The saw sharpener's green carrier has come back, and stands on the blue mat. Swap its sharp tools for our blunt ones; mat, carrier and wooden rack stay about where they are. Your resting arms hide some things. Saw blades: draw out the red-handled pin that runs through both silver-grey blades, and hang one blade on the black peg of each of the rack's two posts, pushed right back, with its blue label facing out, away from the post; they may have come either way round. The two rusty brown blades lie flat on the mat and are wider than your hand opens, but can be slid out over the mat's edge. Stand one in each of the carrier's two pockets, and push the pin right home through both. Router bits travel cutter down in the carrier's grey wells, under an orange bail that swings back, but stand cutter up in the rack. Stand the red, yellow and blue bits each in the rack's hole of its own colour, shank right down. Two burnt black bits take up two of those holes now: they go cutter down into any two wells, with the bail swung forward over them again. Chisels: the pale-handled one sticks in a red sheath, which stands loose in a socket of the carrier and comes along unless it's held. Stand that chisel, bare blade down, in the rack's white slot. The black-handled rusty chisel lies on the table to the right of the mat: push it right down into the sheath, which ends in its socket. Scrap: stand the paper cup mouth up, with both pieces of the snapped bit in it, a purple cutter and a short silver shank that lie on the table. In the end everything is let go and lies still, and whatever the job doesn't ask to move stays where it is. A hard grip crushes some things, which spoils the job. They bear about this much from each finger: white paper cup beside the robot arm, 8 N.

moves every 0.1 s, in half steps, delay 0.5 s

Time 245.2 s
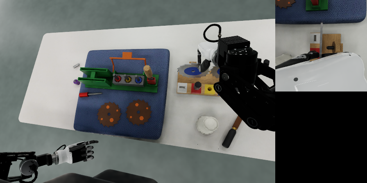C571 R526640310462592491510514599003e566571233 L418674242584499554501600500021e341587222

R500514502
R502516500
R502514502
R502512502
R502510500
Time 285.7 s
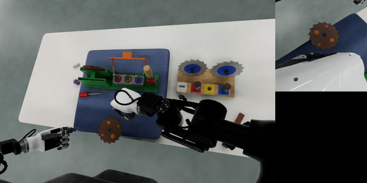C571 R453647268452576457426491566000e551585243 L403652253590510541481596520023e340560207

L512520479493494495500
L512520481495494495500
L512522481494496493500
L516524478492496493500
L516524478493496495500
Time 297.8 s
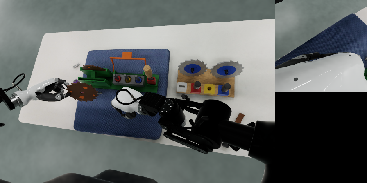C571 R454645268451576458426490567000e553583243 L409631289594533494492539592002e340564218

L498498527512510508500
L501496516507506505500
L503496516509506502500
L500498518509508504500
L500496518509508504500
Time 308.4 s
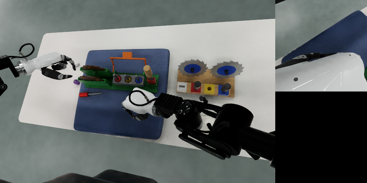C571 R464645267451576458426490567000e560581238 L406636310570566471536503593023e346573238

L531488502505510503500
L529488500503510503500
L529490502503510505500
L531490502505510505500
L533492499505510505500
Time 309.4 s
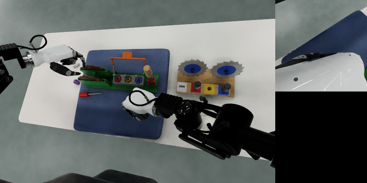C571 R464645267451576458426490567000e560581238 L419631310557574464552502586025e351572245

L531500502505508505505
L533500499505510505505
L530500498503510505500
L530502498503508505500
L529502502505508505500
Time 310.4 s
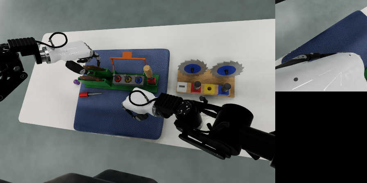C571 R464645267451576458426490567000e560581238 L434631309544581462564501577027e358572252

L526512498506508507500
L529508500508508507500
L529508500507508505500
L529510500507508505500
L527512500508508507500
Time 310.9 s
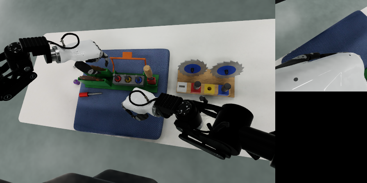C571 R464645267451576458426490567000e560581238 L441633309537585464569500572027e362573256

L525512501508508507500
L516506501505506503500
L515506501503506503500
L515510503505506503500
L516510501505506503500
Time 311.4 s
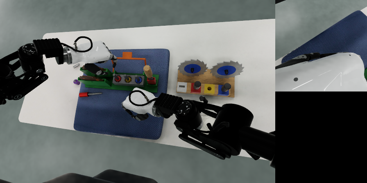C571 R464645267451576458426490567000e560581238 L447636309530589467574500567027e367574259

L512510499505504503500
L511510502505504503500
L510510500505506503500
L510508500505504503500
L508508500505504503500
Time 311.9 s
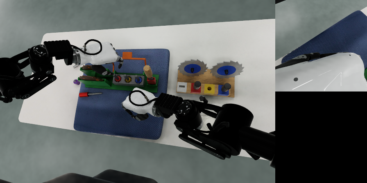C571 R464645267451576458426490567000e560581238 L451639309524592469578501563027e371574262

L508508500
L508508500502502502500
L504508501503502503500
L504508501503502503500
L504506501504502501500
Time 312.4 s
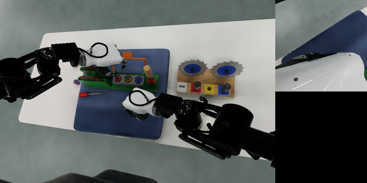C571 R464645267451576458426490567000e560581238 L453641310520594472580500560027e373575263

L502502502
L502504500502502502500
L502506500
L504506499502504502500
L504508501
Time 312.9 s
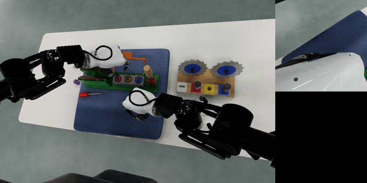C571 R464645267451576458426490567000e560581238 L455644310517595475582500558027e375576264

L504508501502502502500
L502508500502502502500
L502508500502502502500
L504504499
hold
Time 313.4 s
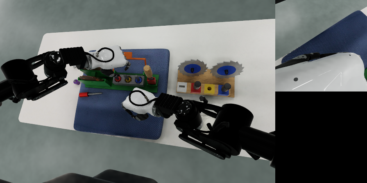C571 R464645267451576458426490567000e560581238 L455645310516596476583501556027e375576264

hold
hold
hold
L500506500
L500512500
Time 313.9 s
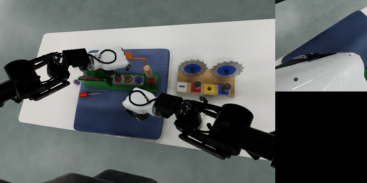C571 R464645267451576458426490567000e560581238 L456647310514596477584501555027e376577264

L500512498
L500512498
L502512498
L502512498
L500510500
L500508500
L500508498
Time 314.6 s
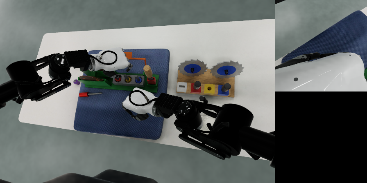C571 R464645267451576458426490567000e560581238 L456648310514596478584501555027e376578265

L502508498
L502510498
L502508498
L500508498
L500508500
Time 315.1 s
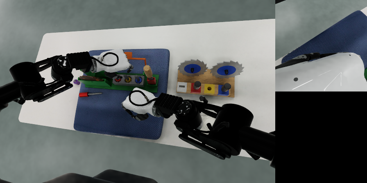C571 R464645267451576458426490567000e560581238 L456650309514596477584501555027e377579265

L500510498
L500510498
L502508498
L502504500500500500470
L500502500500500500470
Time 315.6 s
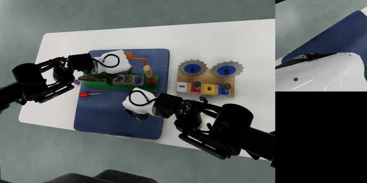C571 R464645267451576458426490567000e560581238 L457652309514596477584501555027e377580265

L498502500500500500493
L498502500500500500493
L498502500500500500493
hold
R509496504497504505500 L498490500
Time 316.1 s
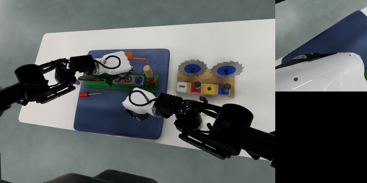C571 R464645267451576458426490567000e560581237 L457654308514596477584501555011e377580265

R518490508496506509500 L498480500
R524488515498508509514 L500472500
R524490515498508509505 L502470502
R523490513498508509500 L502468502
R524490515497508507505 L502468502
R524488515497508507509 L502468502
R524488515497508507507 L502470502
R526490515497508507507 L494474493489498488493
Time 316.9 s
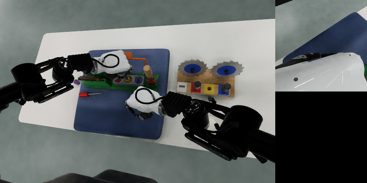C571 R467643268446572458429487569002e563581235 L456651308514596477584501555011e377579265

R526490515500508508506 L488478484478496476493
R523488513498508509509 L481484488476492472493
R523488513497508507508 L483486485476490472493
R524488515497508507509 L486486485476490472493
R524490515498508509507 L488486484476490472493
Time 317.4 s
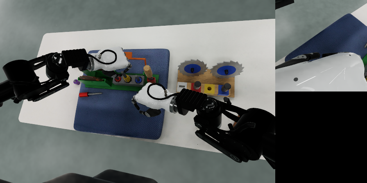C571 R473641271438567459434485574005e567580231 L457644308515596475584501555011e375576264

R524490515498508509509 L492486483476488472493
R523490513498508509507 L494484483478488474493
R524488515498508509509 L498484482478488474493
R526488515496508509507 L502484479476490472493
R524488515498510509509 L504486479476490472493
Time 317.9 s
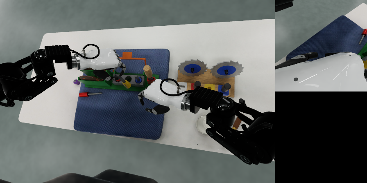C571 R479638274431561462441481578016e571579226 L454639302542579456579492561011e367579259

R524488515498510509508 L504486483478486472493
R521488514496510511509 L506484482478486472493
R524488515496510511507 L508486480476488474493
R524488515496510511509 L511486483476486474493
R522486516496512511507 L513486483476486472493
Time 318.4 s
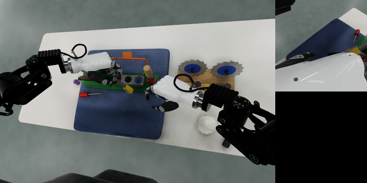C571 R485635277423554466448479583026e573580223 L455634297564555446569488571011e362584255

R522488516497512513507 L513488485476484472493
R522488516497512513506 L515488484476484472493
R520488516495514513505 L517492486476484474493
R517486515495514515500 L518494488478486476493e497540478
R513492512496508511500 L514494489486492485493e501532484
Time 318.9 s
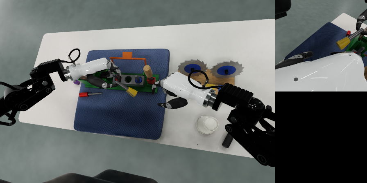C571 R490631280416545471457477587036e575580219 L458629294581525447556489582011e359591251

R511492512496510511500 L514500489485492487493
R509488512497512513500 L515494495484488483493
R508490509495512513500 L515494493486488483493
R504490509495512515500e503522485 L515496493486490485493
R500490510495512515500e501526484 L515496495484490485493
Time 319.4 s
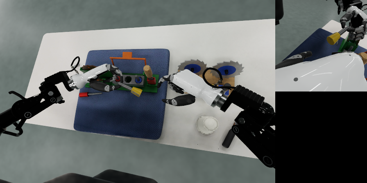C571 R494628283409534477468476592039e576581216 L461626292590499456544493590011e358598247

R498492509493512516500 L516494497486490485493
R497492507495510513500 L513496495489492488493
R495494505497510513500 L513496495490494490493
R493494506497510513500 L512496497492492490493
R491496504496508511500 L512496499492492490493
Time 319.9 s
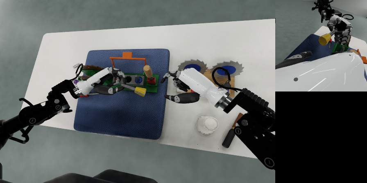C571 R496626286403522486481476595039e576584214 L464625291593482467534500594011e358604244

R493496504496508511500 L510496498492494490493
R493496504496508511500 L510494498492494491493
R493496504498506509500 L508494498494494491493
R492496502497504507500 L508496500494496493493
R490496502497504507500e496522491 L508496500494494493493
